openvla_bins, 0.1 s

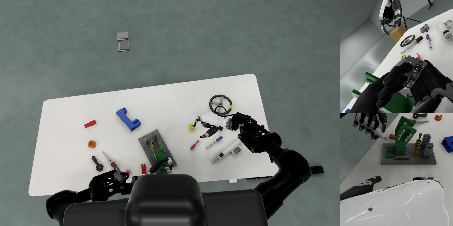R 135 90 1115, -70 60 38, -48 -79 37, 54, tips -36 108 225, -28 177 203, -40 120 159, -60 125 150, -80 130 142. L 1 230 1103, 51 -71 48, 61 69 38, 17, tips 36 128 221, 32 162 207, 41 123 159, 61 128 151, 82 135 145. Camera 1224, -2 -41 -91

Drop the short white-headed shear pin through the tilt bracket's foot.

128 128 128 128 128 128 153 128 128 128 128 128 128 128 128 128 128 128 128 128 128 128 126 129 135 106 134 109 0 128 128 128 128 128 128 128 128 128 128 128 128 128 128 128
